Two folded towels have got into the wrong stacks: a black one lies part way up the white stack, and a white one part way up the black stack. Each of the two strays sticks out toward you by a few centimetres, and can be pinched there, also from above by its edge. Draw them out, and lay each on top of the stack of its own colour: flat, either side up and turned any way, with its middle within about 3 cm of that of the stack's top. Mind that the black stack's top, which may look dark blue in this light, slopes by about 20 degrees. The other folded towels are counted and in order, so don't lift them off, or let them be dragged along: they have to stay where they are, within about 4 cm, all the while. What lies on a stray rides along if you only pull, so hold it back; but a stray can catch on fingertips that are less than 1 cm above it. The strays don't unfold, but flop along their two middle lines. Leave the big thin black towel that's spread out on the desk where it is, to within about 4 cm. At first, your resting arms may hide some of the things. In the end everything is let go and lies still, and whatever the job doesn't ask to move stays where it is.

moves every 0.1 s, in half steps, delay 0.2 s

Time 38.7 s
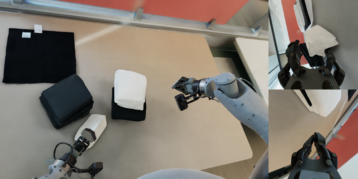C557 R607672358457582537438443554000e673604268 L518703297552527581486596477080e451639191

L503500508
L500500504
hold
hold
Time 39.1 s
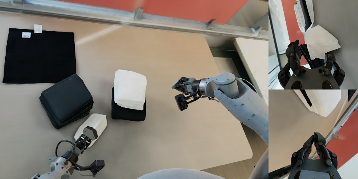C557 R607672358457582537438443554000e673604268 L519702299552527581486596477080e450639194

hold
L498500498500498498488
L498498494502498498488
L501498488502500498479
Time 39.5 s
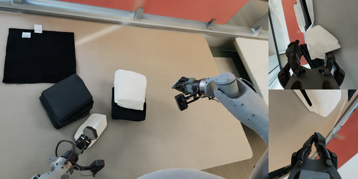C557 R607672358457582537438443554000e673604268 L519702299552527581486596477078e450639193

L501498488502500498485
L499498488502500500479e486490505
L499496488502500500486e483490507
L501494490502500498480
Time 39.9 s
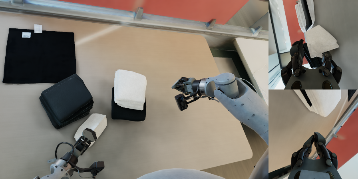C557 R607672358457582537438443554000e673604268 L519702297551525582487597478054e450639193

L503494490502500498486
L503496492500500498462
L500498496500500500468
L500502496500500500480
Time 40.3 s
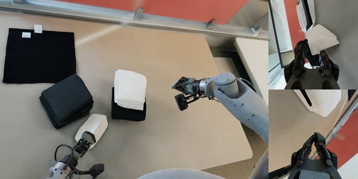C557 R607672358457582537438443554000e673604268 L519701295551524583488597479027e448637193

L500500498500500500487
L500500498500500500488
L500500498500500500489
L500500500500500500489
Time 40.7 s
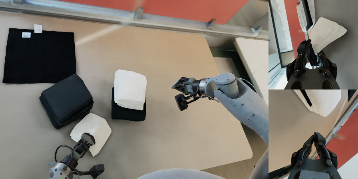C557 R607672358457582537438443554000e673604268 L519701295551524582488597479012e448637193

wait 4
L500496500
L500492498
L500486498500496500490
L500482498
L504472496502496498490
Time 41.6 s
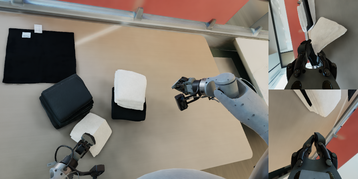C557 R607672358457582537438443554000e673604268 L519700295551524583488597479011e447637192

L502464496502494500490e482484503
L506454496500494500490e478480502
L510446499500494498490
L514440507502492498490
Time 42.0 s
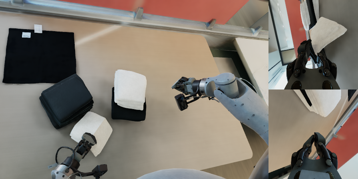C557 R607672358457582537438443554000e673604268 L519694294547524585489597479011e446635191

L515440511500492498490
L519438521502494498490
L522440528502494498490e501508516
L524446534502492498490e506516523
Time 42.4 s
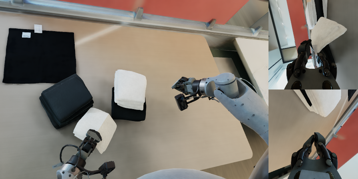C557 R607672358457582537438443554000e673604268 L522683295543523587490597479011e444633191

L530452534502494498490
L526464530
L522470528502496498490
L515480519
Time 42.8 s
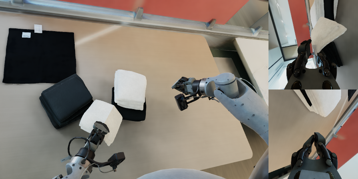C557 R607672358457582537438443554000e673604268 L526673301539523589491597479011e445636194

L513484513e501506518
L506492506e497500516
L502496502
hold
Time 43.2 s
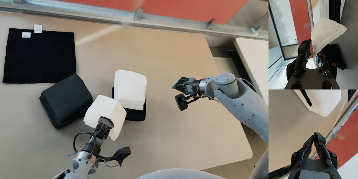C557 R607672358457582537438443554000e673604268 L529670305537522590492598479011e447638197

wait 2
R496498504498504502500 L504500506500498498490
R492498505496506504500 L509500513500496498490
R477494512493512508500 L518500527498494498491
R469492518489520511500 L524498536500492498491
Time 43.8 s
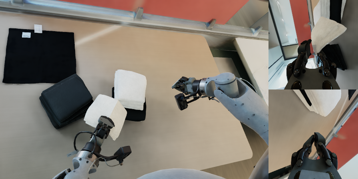C557 R607672359457582537439443555000e673604268 L530670306537522590493598479010e448639198

R456492523485524515500 L531496550500488498491
R452494527481526517500 L538500559500486498491e554540554
R467496516489514509500 L527494538502492496491e529522544
R469496514491514509500e484498523 L530498536500494498491
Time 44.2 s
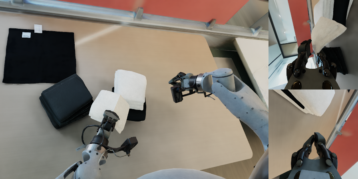C557 R602670363456582537454444570000e670607272 L534670314530523593495597478010e456645203

R465496520485524513500e478498531 L533502550498488498491
R471492518491516507500 L529494542500492496491
R467490518489514509500 L529496542500492498491
R460492521483522513500 L534502553500488498491e552516554
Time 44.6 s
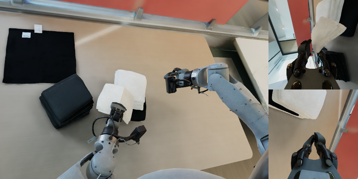C557 R596670366455582536469448580000e666609277 L540670322524522594498597478010e465650211

R467490520491516511500 L529496540502492498491e537508547
R465490518491516511500e482490525 L529498542500492498491
R462492521485524513500e476488530 L534502553498488498491
R471492518491514507500 L529496540500492498491
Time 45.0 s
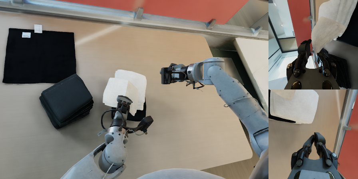C557 R590668370453581535485454587000e661611281 L546670331518522596501597478010e474653219

R465494514489516509500 L527498542500490498491
R459500511483524513500 L530502554500486498491
R463498507491514509500 L527494540500492498491e537492545
R464502501491516509500 L522502536500494498491e527490542
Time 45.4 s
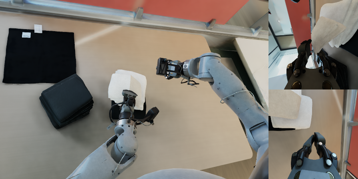C557 R584668373453581534502462593000e657610285 L552671340511522597504597477010e485654226

R456508499483526515500e479506515 L527512544500492498491
R442512494481526517500e475510516 L527520538500494500491
R444514494483526515500 L520522529500496500491
R442512492483526517500 L511530519
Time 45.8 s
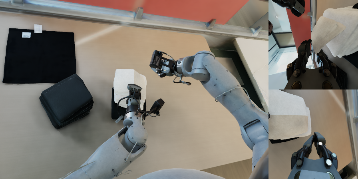C557 R576669374451580535521472594000e653612288 L557672348506522597507597478010e493652234

R445516490481526517500 L511528513
R447516490481526515500 L506528506
R447518490483524515500 L504526502
R453524491487518511500 L502522500e499496512
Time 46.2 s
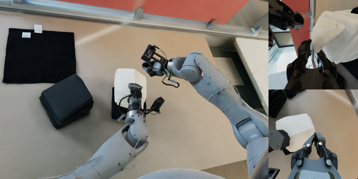C557 R566671373449579535543488589000e648615290 L559678352504522597507597478010e498651238

R463530491489512507500 L502518500e497496512
R474534492494506506500 L502512502
R482530493 L500510500
R488528493 L502504500
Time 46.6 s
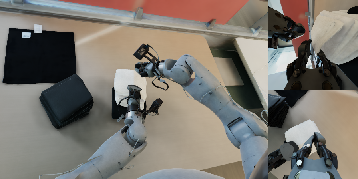C557 R559676372448578535555499584000e643619291 L559682352504522597507597478009e498650239

R490518495 L504502500
R492516495 L504502500
R492514497
R492516495
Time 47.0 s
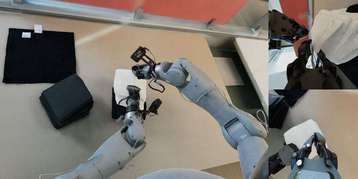C557 R557680371448578535555500583000e642621291 L559682352504522597507597478009e499650239

R492516495
R494514496
R494512496
R494514496
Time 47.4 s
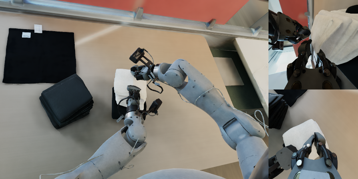C557 R556682371448578535555500583000e641622291 L559683352504522597507597477009e499650239

R494512496e492514495 L502498500500500500524
R496508496e494512496 L502498500500500500525
R494504496 L500500500500500500518
R496502498
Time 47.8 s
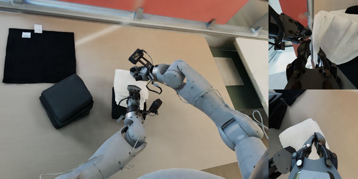C557 R556684371448578535555499583000e640623291 L559683352504522597507597477021e499650239

R496502498
R496502498
R496500498
hold
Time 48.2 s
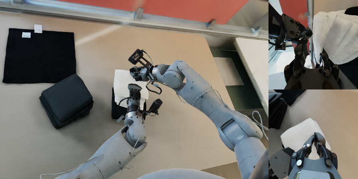C557 R556684371448578535555500583000e640623290 L560682352504522597507597477031e499650239

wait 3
R500504500
R500510500
R500514500 L498500494
R500516500 L499500490
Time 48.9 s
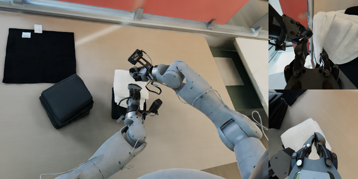C557 R555684371448578535555500584000e640624290 L559683352504522597507597477031e499650239

R500510498 L500500476
R502506498 L500500466
L499502456
L497502450
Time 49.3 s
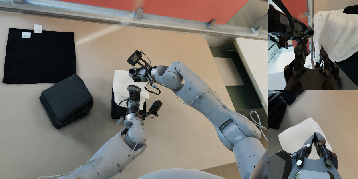C557 R555686371448578535555500584000e639624290 L559682349504522597507597478031e497651237

L500504446500504500500
L500504444500508500500
L498508440498516502505
L498510436498524502505e428500475
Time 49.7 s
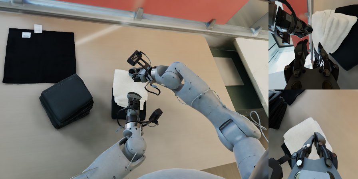C557 R555686371448578535555500584000e639624290 L559682339506522597507597478031e492653231

L497512432498530504508e413494478
L495512431500534504505
L492518437500536504506
L492528443498536506500
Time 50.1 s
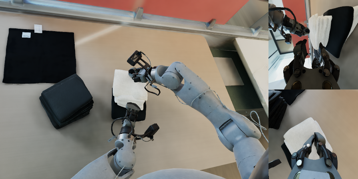C557 R555687371448578534555500584000e639624290 L558684326523523594500597476039e478653225

L489538455498536506500
L486542467498534504500
L487530483498520504500
L490530495500514502500
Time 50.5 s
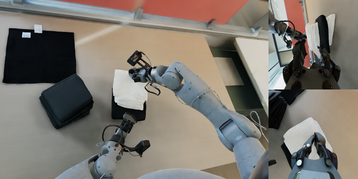C557 R555687371448578534555500584000e639624290 L557690315547525584491597476043e464649223

L500532496500516500500
L492540497498512504500
L498530504500508502500
L502522506
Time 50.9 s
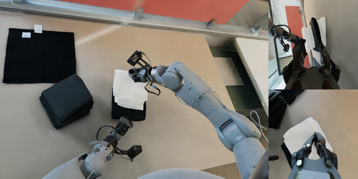C557 R555687371448578535555500584000e639624290 L556696313557526578487596477043e460647224

L504518506500502502500
L506512504
L506510504500504500500
L506510506
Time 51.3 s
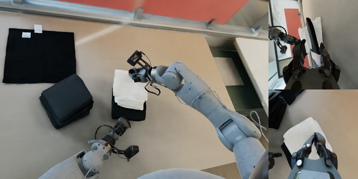C557 R555687371448578535555500584000e639624290 L556701314559527576485596477043e461647226

L505512508
L506508506
L504504502
hold
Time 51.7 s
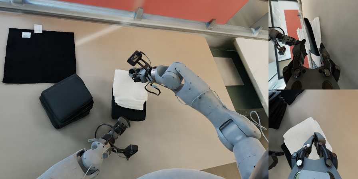C557 R555687371448578535555500584000e639624290 L556703315560527575485596477043e462647227

hold
L504498500
L504498500
hold
hold
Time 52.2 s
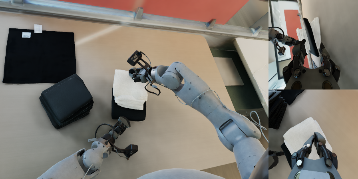C557 R555687371448578535555500584000e639624290 L557704315560527575485596477043e463647227

hold
R500502500 L502500504
R500506500 L503502508
R500508500 L507502517
R498510500 L510500523
R496508498 L512498529
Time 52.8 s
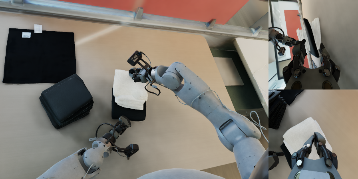C557 R556687371448578535555500583000e639624290 L557704316560527575485596477043e464648228

R496508496 L510500527
R496508496 L508500525
R496508496 L503500514
R496506496 L501500512
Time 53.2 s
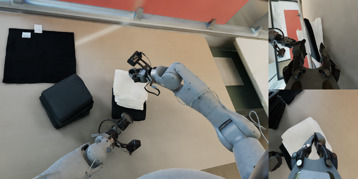C557 R556688371448578535556500583000e639625290 L560704321560527575485596477043e467648231

R496504496 L503502512
R496504494 L505500514
R496504494 L505500514
R498504496 L503500514
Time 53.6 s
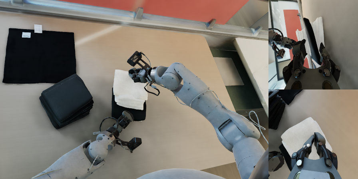C557 R556688372448578535556500583000e639625290 L561704323560527575485596477043e468648233

R498504496 L503498514
R498502498 L501498508500498500460
L498500504500498500460
L498500502500500500470
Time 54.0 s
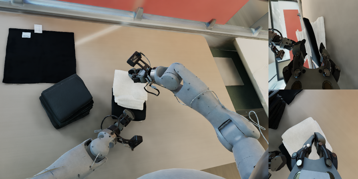C557 R556689371448578535555500583000e639625290 L562704325560527575485596477037e470648234

L498502502500500500488
L496502500500500500489
L496502500500498500490
L498502502500498500490
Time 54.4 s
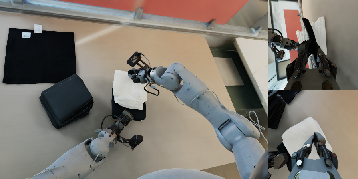C557 R556689371448578535555500583000e639625290 L562704326560527575486596477011e470648234

hold
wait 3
R500506500
R500512500
R500510498 L498500494
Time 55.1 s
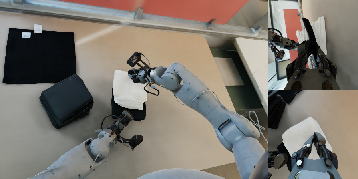C557 R555689371448578535555500584000e639625290 L562704326560527576486596477011e470649234

R500506498 L499498486
L500500478
L502504474
L504504474
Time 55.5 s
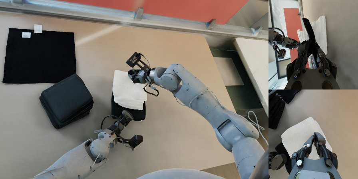C557 R555690371448578535555500583000e638625290 L562703325559526576486597478011e470649233

L506504474
L508504476
L508504476
L508504474
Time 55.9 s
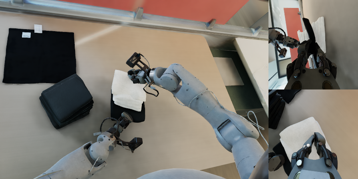C557 R555690371448578534555500584000e638625290 L561703323558526577486597478011e468649232

L508504476
L509504481
L509504485
L509504487
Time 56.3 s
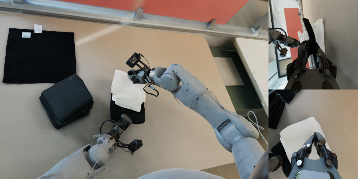C557 R555690371448578534555500584000e638625290 L561703321558526577486596478011e468649230

L509504489
L509502489
L509502491
L507502492
L504502496
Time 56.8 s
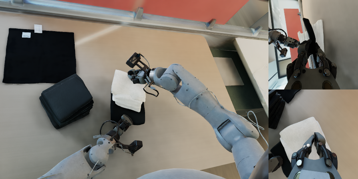C557 R555690371448578534555500584000e638625290 L561703320559526576486596477011e467649230

L502500498
hold
hold
hold
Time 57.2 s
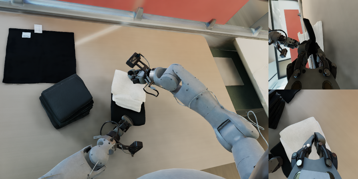C557 R555690371448578535555500584000e638625290 L562703319559527576486596477010e467649230

hold
R500502500
R500504500
R500508500
R500510500
R500508498 L503500490
R500506496 L503500482
R500504496 L504502472
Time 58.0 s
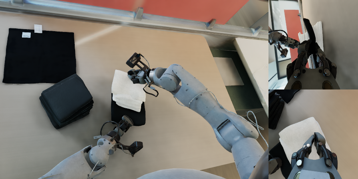C557 R556691371448578535555500583000e638626290 L562703319560527576486596477010e467649230

R500504496 L504500474
R500504498 L502500478
R500504498 L501500484
L499500488
